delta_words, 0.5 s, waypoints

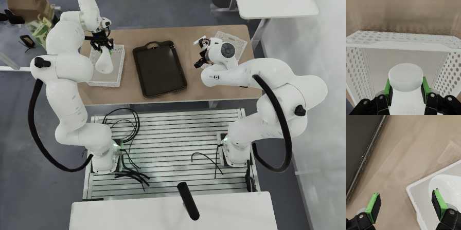R 166 1027 759, -23 84 49, 76 -16 63, 82. L -443 1064 841, 2 97 -23, 100 -1 8, 47. Camera 1143, -1 93 36, 100 1 0

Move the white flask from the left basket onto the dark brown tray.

L right 45 up 83 near 15 tipaway 14 cw 22 tipright 2 close 40
